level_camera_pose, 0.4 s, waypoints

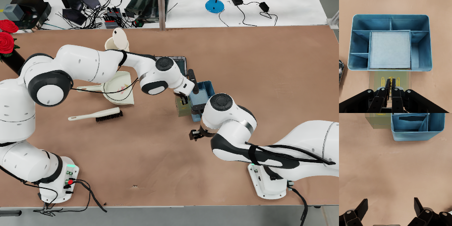R 162 955 308, 1 100 0, 98 -1 20, 88. L 86 1015 541, 30 95 6, 20 0 -98, 7. Camera 1141, 0 91 41, 100 0 0
R541739327501600500598499520088 L522754385530595506520500402007

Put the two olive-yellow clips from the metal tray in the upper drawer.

R541739327501600500598499520089 L522763385530595506520500402000
